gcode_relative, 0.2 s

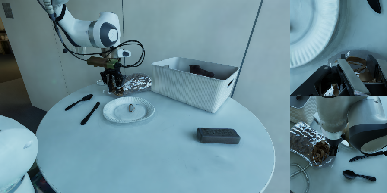R 527 64 41, 0 0 -100, 3 100 0, 40. Camera -59 -349 354, 83 34 -44, 39 -92 3

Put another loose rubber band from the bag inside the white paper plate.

G91 G1 X0.0 Y0.0 Z0.0 A0.0 B0.0 C0.0 S0.0
